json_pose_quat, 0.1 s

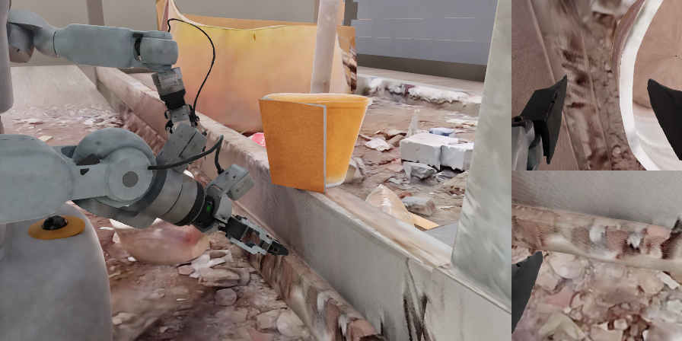R 422 -214 274, 80 13 -59, 16 -99 0, 92. L 461 301 266, 24 -9 -97, -94 22 -26, 55. Camera 128 -768 611, 41 85 -32, 90 -44 1
{"right": {"position": [0.422, -0.214, 0.274], "rotation": [0.036, -0.889, -0.075, -0.451], "gripper": 0.092}, "left": {"position": [0.461, 0.301, 0.266], "rotation": [0.069, -0.614, 0.778, -0.110], "gripper": 0.055}}

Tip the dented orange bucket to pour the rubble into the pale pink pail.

{"left": {"position": [0.477, 0.274, 0.329], "rotation": [0.096, -0.563, 0.805, -0.160], "gripper": 0.056}}
